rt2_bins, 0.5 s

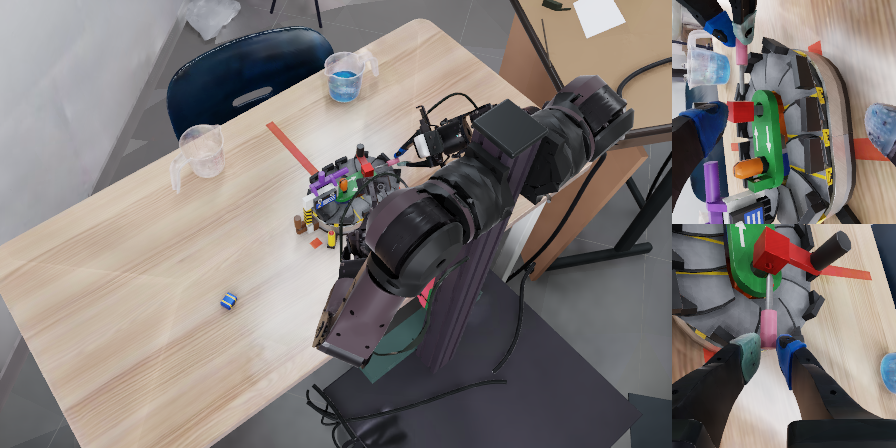R 307 -113 87, 48 68 -56, 85 -19 50, 10. L 241 -30 84, 53 -67 -52, -59 14 -79, 93. Camera -261 462 1105, 43 -31 -85, -59 -81 0

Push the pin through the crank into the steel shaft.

0 128 128 128 129 127 130 255 128 128 128 128 128 128 0
